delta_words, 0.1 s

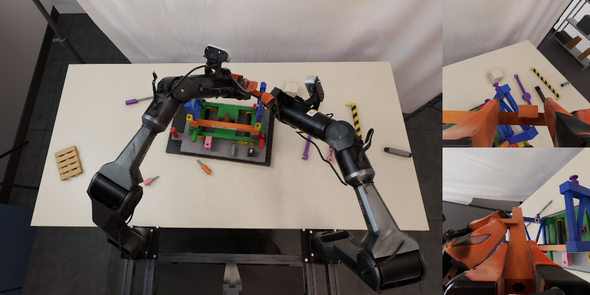R 101 630 356, -63 41 66, 46 88 -11, 20. L 47 630 409, 75 52 41, 64 -42 -64, 45. Camera 980, -3 94 33, 100 3 0

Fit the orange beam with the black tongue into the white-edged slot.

R right 0 close 20 L right 2 up 4 near 3 tipaway 1 close 44
